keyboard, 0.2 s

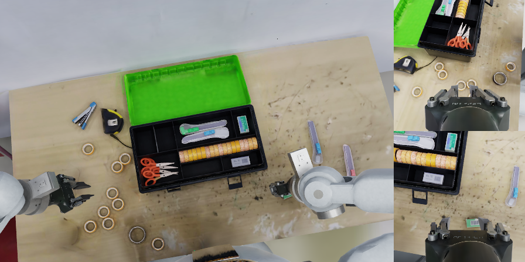R 236 1206 190, -7 98 20, 95 0 32, 58. L -281 1162 161, 42 89 18, 39 0 -92, 23. Camera 1340, 0 96 27, 100 0 0

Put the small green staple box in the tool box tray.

R> d16 f18 s11 q2 L> x1
